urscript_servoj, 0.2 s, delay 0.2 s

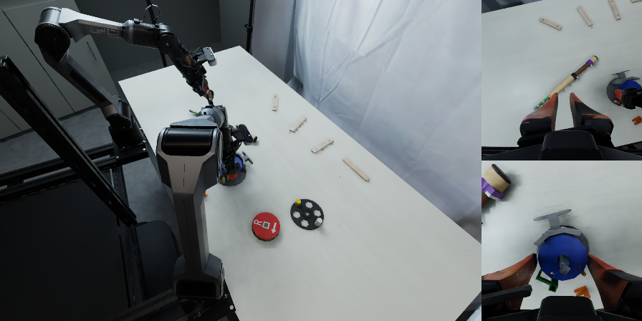R joints 56 114 -74 -8 52 73, 241 -3 48, 14 -3 -99, -23 -97 0, 86. L joints -5 75 -50 -2 45 2, 292 228 172, 42 -9 -90, -24 -97 -1, 18. Camera 14 -423 688, 33 51 -79, 84 -54 1
servoj([0.9721, 1.9912, -1.2864, -0.1437, 0.9028, 1.2766]) # right
rq_move(35) # right
servoj([-0.0916, 1.3169, -0.8742, -0.0287, 0.7860, 0.0271]) # left
rq_move(209) # left

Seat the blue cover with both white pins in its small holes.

servoj([0.9712, 1.9928, -1.2776, -0.1424, 0.8973, 1.2750]) # right
rq_move(139) # right
rq_move(210) # left
